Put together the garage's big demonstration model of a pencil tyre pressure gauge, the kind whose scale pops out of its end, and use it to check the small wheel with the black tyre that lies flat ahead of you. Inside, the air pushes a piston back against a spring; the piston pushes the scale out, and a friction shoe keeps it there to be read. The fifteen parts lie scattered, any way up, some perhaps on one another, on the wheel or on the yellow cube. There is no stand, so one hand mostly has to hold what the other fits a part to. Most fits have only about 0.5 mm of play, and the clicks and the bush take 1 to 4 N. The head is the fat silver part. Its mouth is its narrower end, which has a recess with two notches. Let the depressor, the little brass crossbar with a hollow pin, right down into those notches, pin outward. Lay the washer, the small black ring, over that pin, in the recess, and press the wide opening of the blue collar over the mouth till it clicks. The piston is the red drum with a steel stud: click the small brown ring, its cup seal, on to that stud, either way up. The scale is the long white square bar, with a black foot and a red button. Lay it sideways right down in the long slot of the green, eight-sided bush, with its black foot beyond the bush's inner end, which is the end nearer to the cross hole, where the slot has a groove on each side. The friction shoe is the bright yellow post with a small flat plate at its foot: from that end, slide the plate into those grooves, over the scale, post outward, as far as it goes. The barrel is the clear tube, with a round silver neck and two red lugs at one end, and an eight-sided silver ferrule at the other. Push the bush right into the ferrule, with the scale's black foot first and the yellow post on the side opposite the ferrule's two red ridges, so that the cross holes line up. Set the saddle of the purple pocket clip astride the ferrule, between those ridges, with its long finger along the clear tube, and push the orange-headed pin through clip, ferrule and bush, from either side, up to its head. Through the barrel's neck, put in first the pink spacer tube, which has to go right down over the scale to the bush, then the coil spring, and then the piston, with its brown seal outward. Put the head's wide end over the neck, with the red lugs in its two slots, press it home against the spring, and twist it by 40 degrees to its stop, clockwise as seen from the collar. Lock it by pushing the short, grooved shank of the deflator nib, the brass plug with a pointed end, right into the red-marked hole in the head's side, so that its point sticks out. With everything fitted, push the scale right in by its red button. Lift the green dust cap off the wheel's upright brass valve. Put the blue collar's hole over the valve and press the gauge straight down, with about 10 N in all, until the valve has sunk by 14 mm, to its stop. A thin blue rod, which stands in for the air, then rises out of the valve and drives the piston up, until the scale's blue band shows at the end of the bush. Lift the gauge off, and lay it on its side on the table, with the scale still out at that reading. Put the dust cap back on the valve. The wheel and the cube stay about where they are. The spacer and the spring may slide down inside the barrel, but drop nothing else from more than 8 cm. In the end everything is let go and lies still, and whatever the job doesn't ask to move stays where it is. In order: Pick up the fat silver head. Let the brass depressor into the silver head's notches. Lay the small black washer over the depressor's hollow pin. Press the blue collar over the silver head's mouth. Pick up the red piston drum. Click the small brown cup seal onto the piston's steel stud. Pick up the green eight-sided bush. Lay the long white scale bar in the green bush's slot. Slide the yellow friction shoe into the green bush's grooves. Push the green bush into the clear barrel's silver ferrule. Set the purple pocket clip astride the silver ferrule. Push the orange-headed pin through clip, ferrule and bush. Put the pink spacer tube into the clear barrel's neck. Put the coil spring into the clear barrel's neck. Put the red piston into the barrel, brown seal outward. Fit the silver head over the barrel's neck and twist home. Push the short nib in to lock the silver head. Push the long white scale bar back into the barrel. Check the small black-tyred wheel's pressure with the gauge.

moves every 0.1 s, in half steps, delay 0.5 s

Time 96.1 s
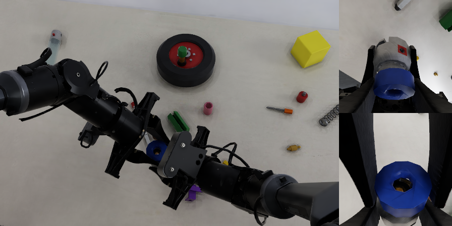C561 R496663315430557543542485589044 L499653313560579486543483589041

R496496501 L494510499
R496496501 L494510499
R496496501 L494510499
R498496500 L494508499
R498496502 L496508499
R496496503 L496506501
R496496501 L496506501
R498496500 L496496501
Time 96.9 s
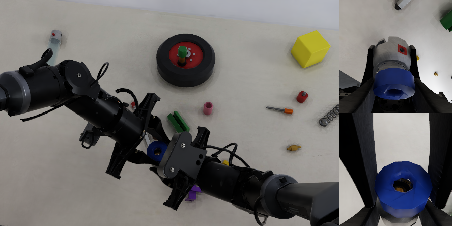C561 R496664314430558543542485589044 L499653313560579486542484589041

R498496502 L494486503
R498496500 L494488501
R498496500 L494488499
R498496502 L493490497
R498496500 L493490495
L495492495
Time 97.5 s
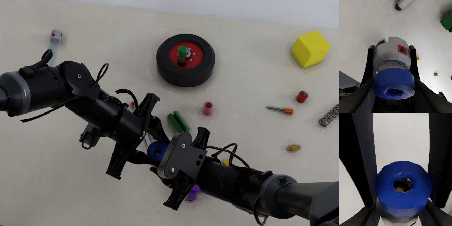C561 R496664314430558543542485589044 L499654313560579486542484589041

L497494494
L497496494
L497496494
L495496495
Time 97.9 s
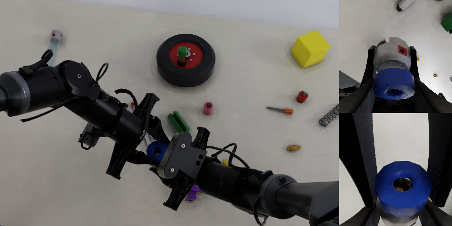C561 R496664314430557542542485589044 L499654313560579486541485590041

L495496495
L495496495
L495496495
L495496495
L495496495
L496484499
L496472503
L496472501
L496474501
R504506499 L500474502
R508514499497500494490 L502472502
R508514499497500494490 L502472502
R508514499497502494490 L502472502
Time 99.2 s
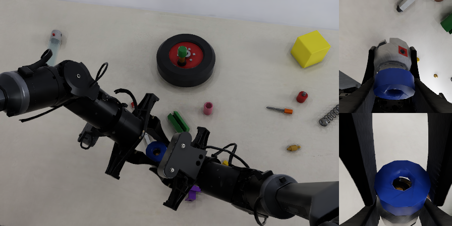C561 R495663314429556543542485589044 L498654312558580486543485589041

R506514501 L502472502
R506512499 L502472502
R506512499 L504476501
R508514497 L504478499
R508514497 L506484499
R504508497 L504492499
R499504496
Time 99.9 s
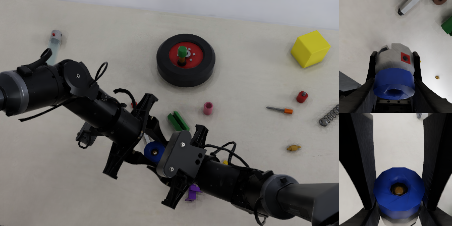C561 R495661315428554543542484589044 L497653313558581486543484589041

hold
hold
hold
hold
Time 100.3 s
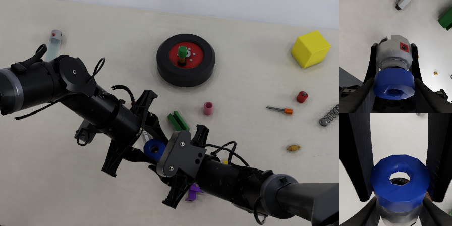C561 R496662315430556543542484589044 L498651313559580486543484589041

hold
hold
L502506500
L504512499498500498490
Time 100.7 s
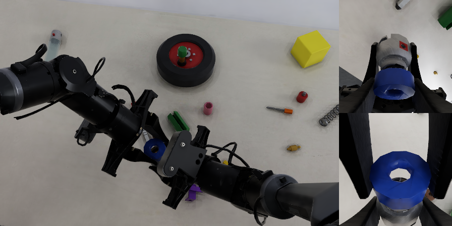C561 R496663315430557543543485589044 L498651313559580486543484589041

L504514499
L502514500
L500514500
L498514500
L498514500
L498514500
L498512500
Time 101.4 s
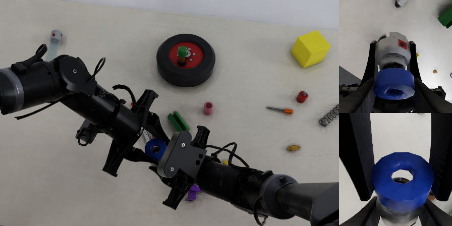C561 R496663315430557543543485589044 L498650313560579486543484589041

L498508500
L498506500
hold
hold
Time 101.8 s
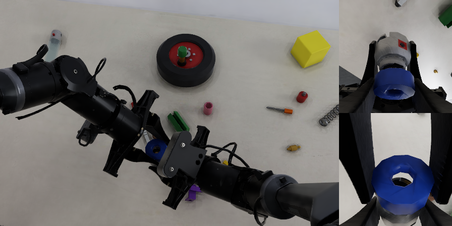C561 R496663315430556543543485589044 L498651313560579485543484589041

hold
hold
hold
L498500500
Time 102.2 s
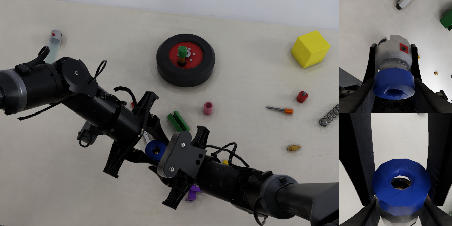C561 R496663315430556543543485589044 L498652313560579485543484589041

L498504500
L500508500
L502514500
L504516499
L504512497
L502506498
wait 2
